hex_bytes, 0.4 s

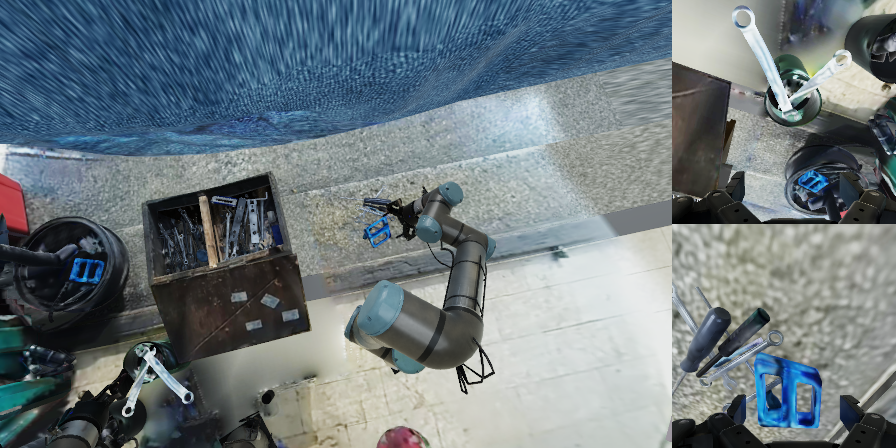R 194 1275 306, -47 88 -12, 52 17 -84, 87. L -554 925 -165, -27 87 41, -85 -1 -53, 87. Camera 1347, -1 97 24, 100 1 0

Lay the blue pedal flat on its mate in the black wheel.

8087FF960800800800009800800800800800800002
